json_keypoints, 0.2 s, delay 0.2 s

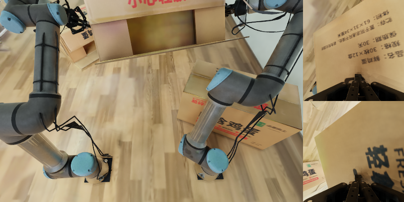R 678 -355 622, 37 85 -37, -56 52 64, 0. L 551 271 642, 10 -86 -51, 48 -40 78, 0. Camera -182 -19 1060, 56 1 -83, -2 -100 -2
{"right": {"points": [633.7, -457.0, 667.2, 683.2, -360.0, 615.9, 672.0, -349.5, 628.8]}, "left": {"points": [538.4, 373.6, 702.7, 555.4, 266.9, 649.4, 545.8, 275.0, 633.9]}}

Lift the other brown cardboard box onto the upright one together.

{"right": {"points": [569.7, -517.7, 692.7, 628.3, -425.8, 641.6, 620.8, -414.9, 656.5]}, "left": {"points": [553.3, 310.1, 724.1, 566.1, 202.7, 671.1, 554.7, 210.4, 656.6]}}
